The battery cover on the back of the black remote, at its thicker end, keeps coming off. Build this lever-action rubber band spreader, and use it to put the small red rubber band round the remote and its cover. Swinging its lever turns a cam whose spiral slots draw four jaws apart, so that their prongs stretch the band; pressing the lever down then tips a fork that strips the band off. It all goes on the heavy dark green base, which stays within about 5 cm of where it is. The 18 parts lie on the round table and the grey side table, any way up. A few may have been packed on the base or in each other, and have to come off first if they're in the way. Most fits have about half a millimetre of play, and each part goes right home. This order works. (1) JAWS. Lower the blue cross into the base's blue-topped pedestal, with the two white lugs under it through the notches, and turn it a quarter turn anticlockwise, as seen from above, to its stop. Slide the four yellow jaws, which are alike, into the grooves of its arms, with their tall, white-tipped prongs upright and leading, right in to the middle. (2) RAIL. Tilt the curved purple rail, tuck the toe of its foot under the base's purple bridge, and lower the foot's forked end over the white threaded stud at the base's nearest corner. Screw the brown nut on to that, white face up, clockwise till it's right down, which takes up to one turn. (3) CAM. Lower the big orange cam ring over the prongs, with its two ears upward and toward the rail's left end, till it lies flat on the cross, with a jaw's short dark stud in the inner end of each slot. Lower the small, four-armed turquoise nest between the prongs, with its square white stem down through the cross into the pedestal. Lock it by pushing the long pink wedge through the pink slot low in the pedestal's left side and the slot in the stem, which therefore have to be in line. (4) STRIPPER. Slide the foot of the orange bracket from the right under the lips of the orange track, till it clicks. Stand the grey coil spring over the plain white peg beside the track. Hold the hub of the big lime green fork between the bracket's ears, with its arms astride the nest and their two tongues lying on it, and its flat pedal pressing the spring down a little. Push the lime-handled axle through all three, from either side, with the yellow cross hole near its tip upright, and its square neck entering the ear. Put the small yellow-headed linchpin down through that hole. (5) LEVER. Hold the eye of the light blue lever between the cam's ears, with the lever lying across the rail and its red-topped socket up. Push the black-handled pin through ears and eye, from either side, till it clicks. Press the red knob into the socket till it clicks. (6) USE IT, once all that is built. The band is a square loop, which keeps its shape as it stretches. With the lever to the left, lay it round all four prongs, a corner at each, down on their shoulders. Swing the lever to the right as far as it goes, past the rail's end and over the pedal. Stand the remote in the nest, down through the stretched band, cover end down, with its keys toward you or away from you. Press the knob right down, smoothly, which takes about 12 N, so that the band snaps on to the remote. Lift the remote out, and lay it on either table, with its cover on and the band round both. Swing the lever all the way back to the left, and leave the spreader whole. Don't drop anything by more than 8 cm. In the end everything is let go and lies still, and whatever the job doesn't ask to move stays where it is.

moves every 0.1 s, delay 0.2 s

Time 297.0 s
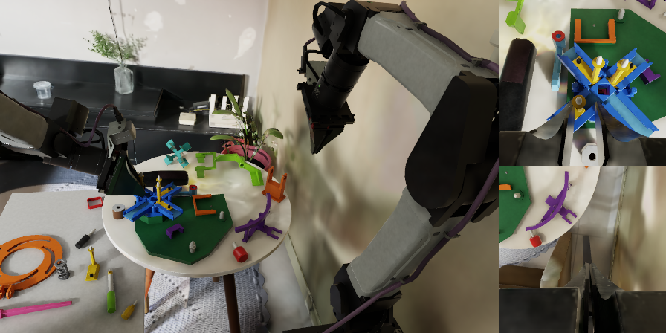C533 R542583398492591541598499520001 L457624409590537521523499403022

L500495502
L500495502
L500495502
L500496502
L499496502
L499496502
L500497502
L500497501
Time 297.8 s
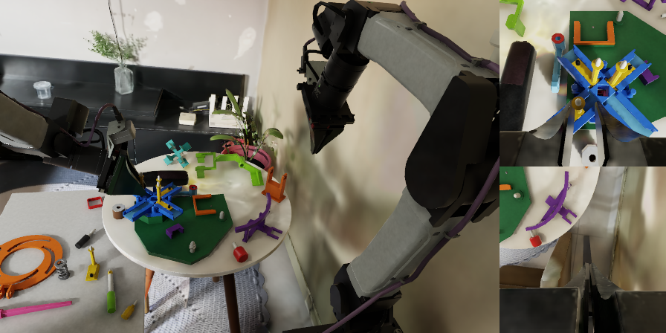C533 R542583398492591541598499520001 L457624409591536520522499403022

L500497502
L500497502
L500497501
L500497501
L500497501
L500497501
L500497501
L500497501
L489488499500498500500
L478480497499497500500
L477471491494491501500
L480470485487485502500
L484484474482481502483
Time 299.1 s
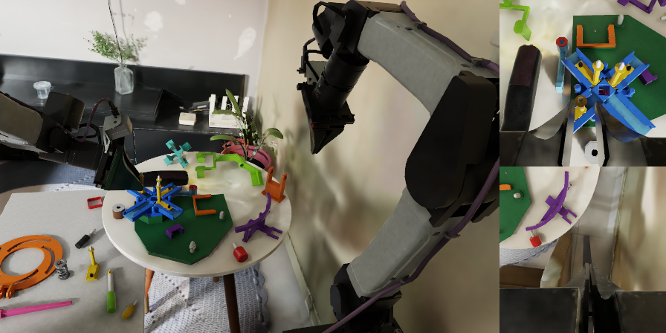C533 R542583398492591541598499520001 L455619409591535523524502403022

L481505465477477502483
L482524469474475501490
L486527482475473500500
L493521507479472499505
L499515524482471498505
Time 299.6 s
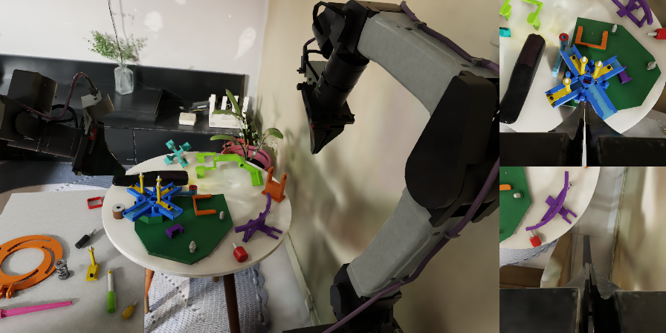C533 R542583398492591541598499520001 L449608401585539535542491409001

L505513537484472496500
L509512543485473495500
L506514540488477496500
L503525530489479497500
L501533521490482497500
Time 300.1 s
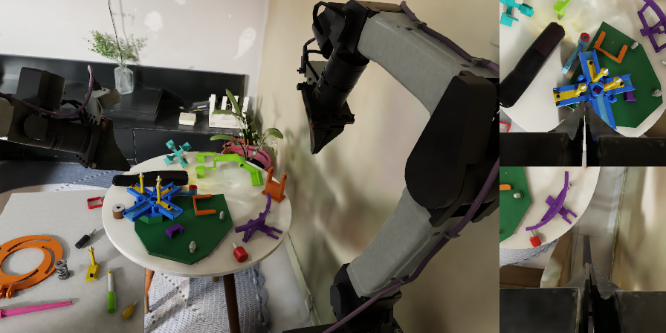C533 R542583398492591541598499520001 L450608407576543549562477425001

L501537517491483497500
L501536514492486498500
L501535508494489499500
L501536503494492500500
L500538500494493501500
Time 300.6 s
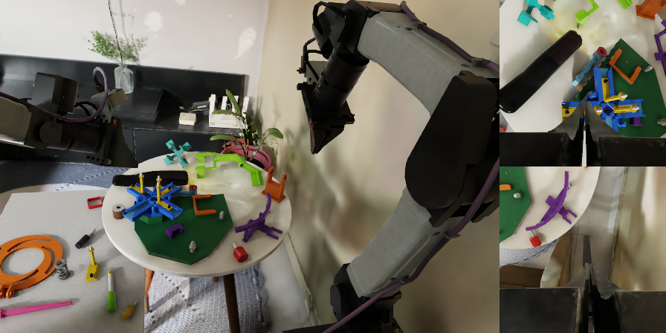C533 R542583398492591541598499520001 L452612416568544559573469439001

L500538498494494501500
L500538497494495501500
L501538497494495501500
L501536497494495501500
L500534497494496501500
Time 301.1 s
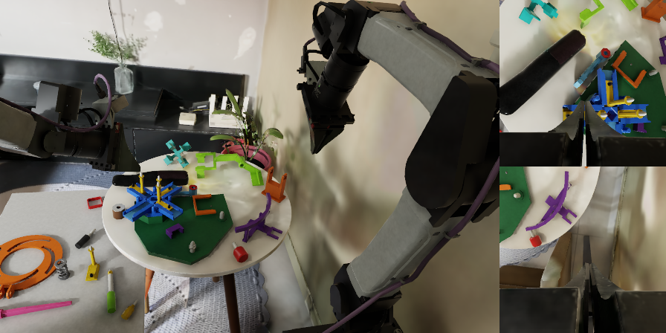C533 R542583398492591541598499520001 L452615416567543561574468441001

L499531497494496501500
L499529497494496502500
L499529497494496502500
L498529497494496502500
L498526496494496501500
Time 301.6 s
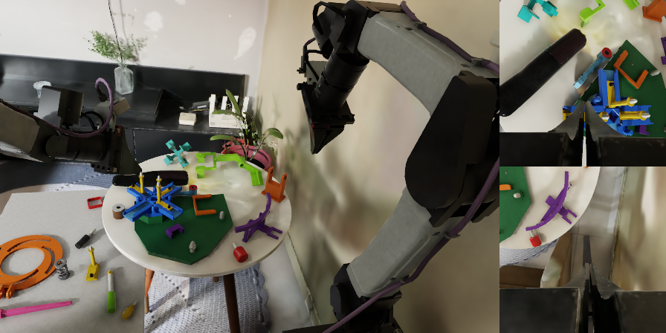C533 R542583398492591541598499520001 L453617417567543561574468441001

L499516497496497501500
L499504500
L500498502
hold
hold
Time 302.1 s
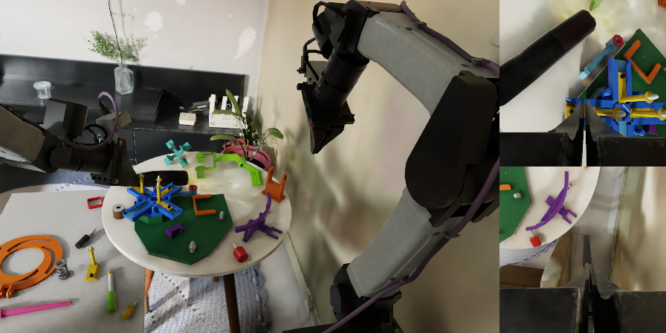C533 R542583398492591541598499520001 L452624415564547561577466446001

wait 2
L503498499
L505497498
L509497496
L511497494
L511497493
L509496493
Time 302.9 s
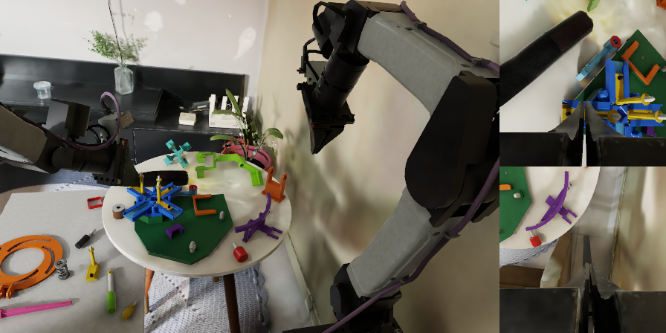C533 R542583398492591541598499520001 L454624415564547561577466446001

L507496492
L507496491
L507496490
L508496489
L505496490
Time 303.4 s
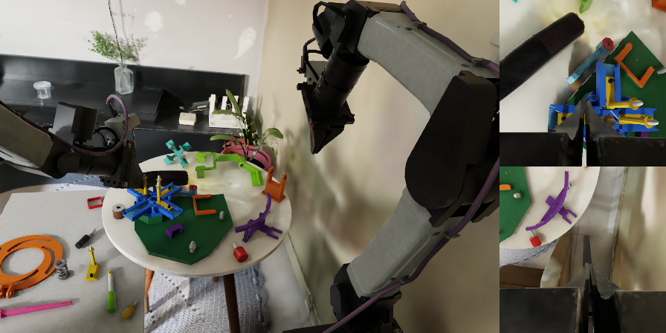C533 R542583398492591541598499520001 L457624414564546562577467445001

L503496491
L500496492
L500497493
L500496493
L500496493
